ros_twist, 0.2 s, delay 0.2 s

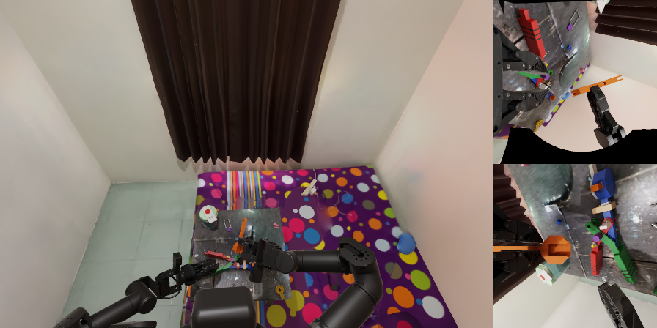R 459 -48 181, 55 44 -71, -6 87 49, 13. L 369 73 123, 45 -85 -28, -73 -53 43, 29. Camera -40 -46 1335, 65 -2 -76, 0 -100 2

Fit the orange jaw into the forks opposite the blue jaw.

right_twist: {linear: {x: 0.000, y: 0.027, z: -0.006}, angular: {x: 0.09, y: -0.09, z: -0.05}}
right_gripper: {position: 0.000}
left_twist: {linear: {x: 0.025, y: -0.042, z: 0.033}, angular: {x: -0.50, y: 0.05, z: 0.28}}
left_gripper: {position: 0.030}
